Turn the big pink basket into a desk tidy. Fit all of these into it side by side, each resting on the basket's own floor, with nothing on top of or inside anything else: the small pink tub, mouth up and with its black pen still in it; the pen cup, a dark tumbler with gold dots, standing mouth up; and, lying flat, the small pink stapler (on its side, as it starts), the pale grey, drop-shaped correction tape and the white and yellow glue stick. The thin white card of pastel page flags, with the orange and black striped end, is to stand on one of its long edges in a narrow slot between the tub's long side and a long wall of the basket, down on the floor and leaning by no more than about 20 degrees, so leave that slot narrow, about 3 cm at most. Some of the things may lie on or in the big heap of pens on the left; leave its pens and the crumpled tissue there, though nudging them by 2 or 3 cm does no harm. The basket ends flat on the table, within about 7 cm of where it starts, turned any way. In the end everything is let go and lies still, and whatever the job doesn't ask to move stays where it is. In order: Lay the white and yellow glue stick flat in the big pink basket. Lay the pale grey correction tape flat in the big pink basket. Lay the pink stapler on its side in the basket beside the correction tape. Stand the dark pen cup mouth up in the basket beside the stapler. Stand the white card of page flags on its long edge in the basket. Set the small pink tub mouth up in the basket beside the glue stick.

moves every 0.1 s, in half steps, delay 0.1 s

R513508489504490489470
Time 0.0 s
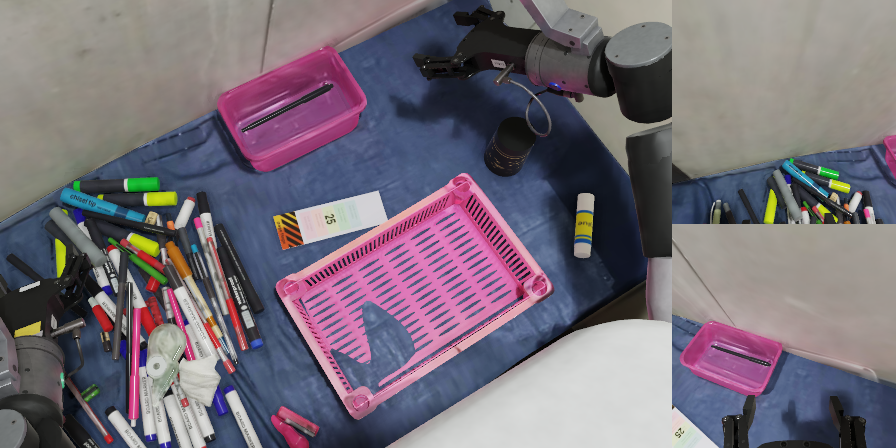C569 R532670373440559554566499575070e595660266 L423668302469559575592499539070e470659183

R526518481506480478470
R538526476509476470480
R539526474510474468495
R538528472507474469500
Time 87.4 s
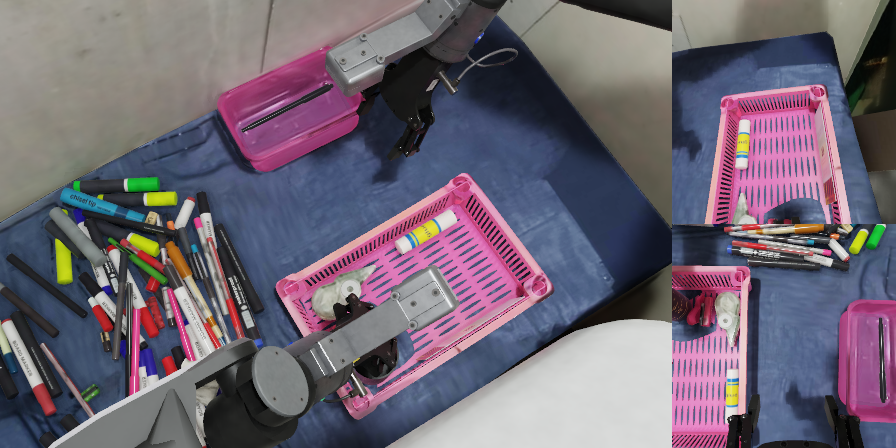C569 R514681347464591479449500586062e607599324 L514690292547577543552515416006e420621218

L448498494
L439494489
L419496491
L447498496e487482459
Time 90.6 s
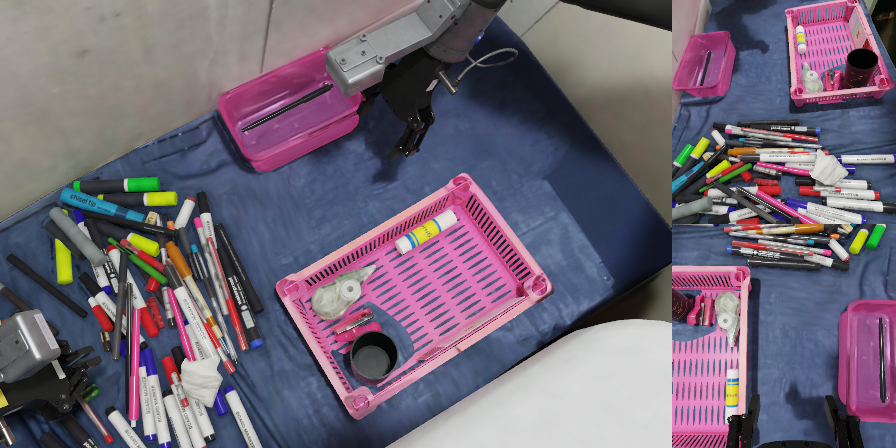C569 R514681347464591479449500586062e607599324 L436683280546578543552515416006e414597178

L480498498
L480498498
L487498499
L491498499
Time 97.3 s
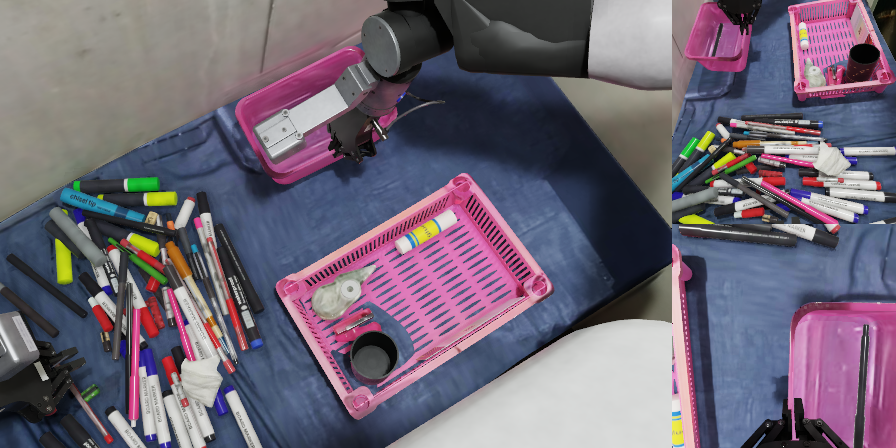C569 R504699348476597501452487587002e592606328 L432682280546578543552516416006e414597178

R532492463e535504488
R529492459497498498500
R538488448
R548486440495498497500
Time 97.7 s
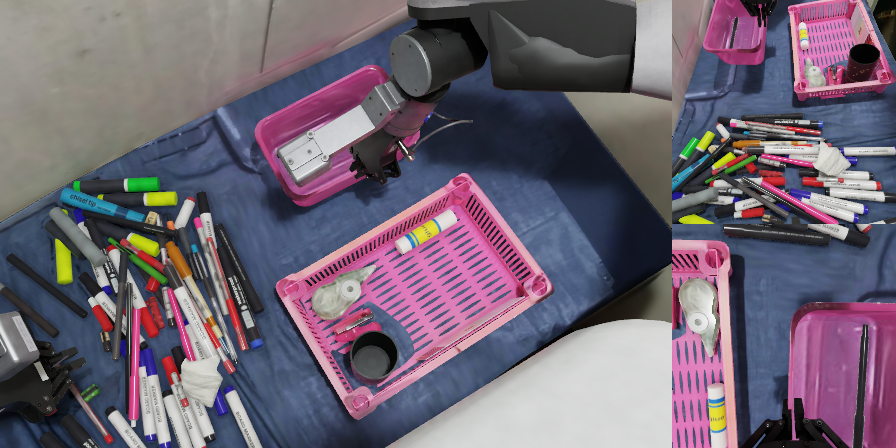C569 R511696339476597500451488586002e600606325 L432682280546578543552516416006e414597178

R531492460
R531492460
R540490449497498498500
R549488438495498497500
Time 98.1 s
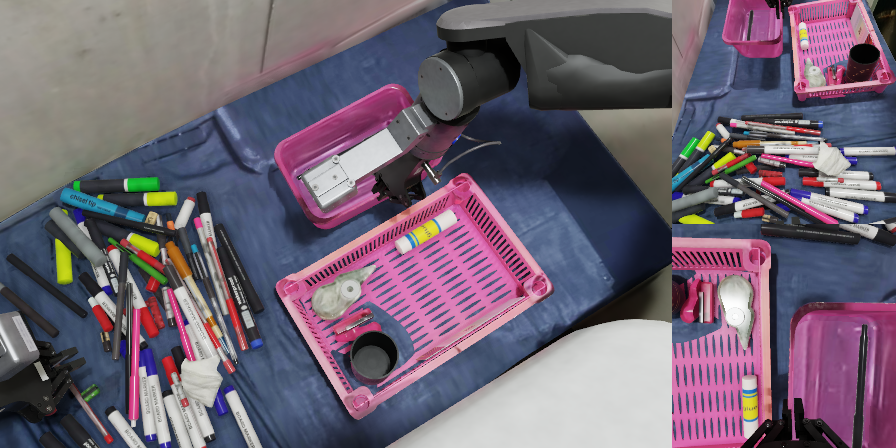C569 R518694330478597498450491586002e607604322 L432682280546578543552516416006e414597178

R531492460
R531492460496498500500e530502481
R540490449495498497500e539500474
R550490437493498496500
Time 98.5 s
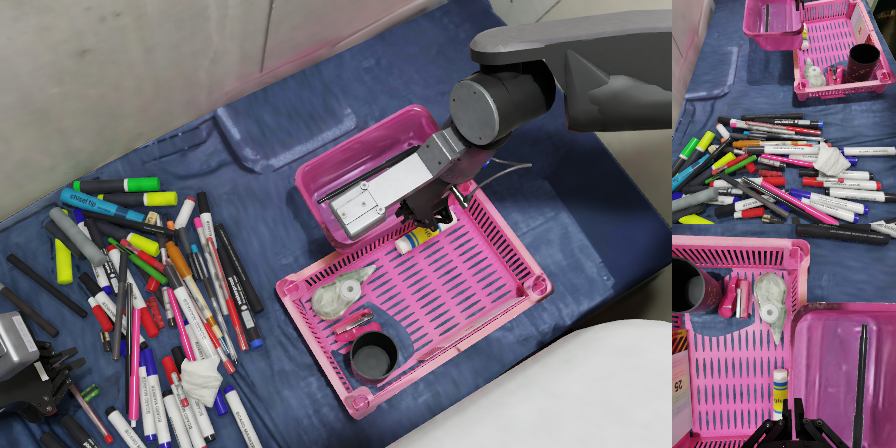C569 R525692322479598495449493586002e614602319 L432682280546578543552516416006e414597178

R529492459
R532492463
R542488450497500498500
R550488437495498497500
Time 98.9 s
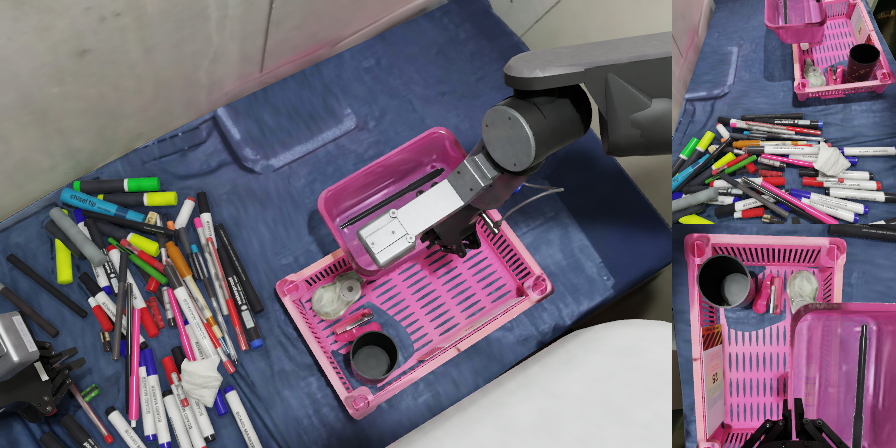C569 R532690313480598493449495586002e621601314 L432682280546578543552516416006e414597178

R531492460
R529502464497500498500
R533508461497500498500
R537510454495498497500
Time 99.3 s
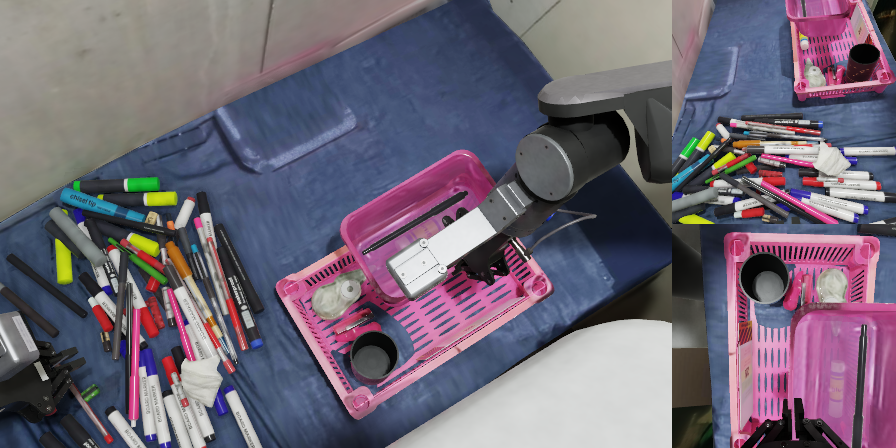C569 R538690305481598491448497586002e626598310 L432682280546578543552516416006e414597178

R529508464
R519506472
R510512483
R506518490
